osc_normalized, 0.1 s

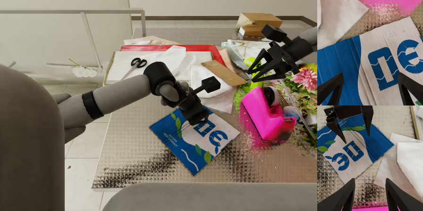R 470 -231 199, 2 67 -74, 100 -4 0, 40. L 432 -83 65, 19 -60 -78, -95 -30 -1, 74. Base. Camera 65 60 482, 69 0 -72, 1 -100 0

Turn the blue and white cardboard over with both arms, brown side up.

[0.000, 0.000, 0.000, 0.000, 0.000, 0.000, 0.07, 0.003, 0.006, -0.003, 0.005, -0.001, 0.007, -0.62, 0.000, 0.000, 0.000]
